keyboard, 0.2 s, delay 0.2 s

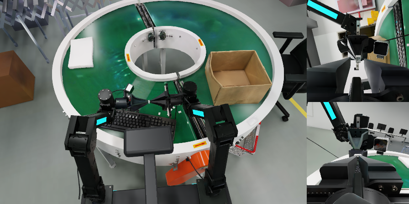R -26 739 514, -100 0 -8, -7 -21 97, 4. L -59 740 511, 100 0 7, -2 98 20, 24. Camera 961, -2 82 57, 100 3 0

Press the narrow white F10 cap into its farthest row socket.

R> x4 L> d2
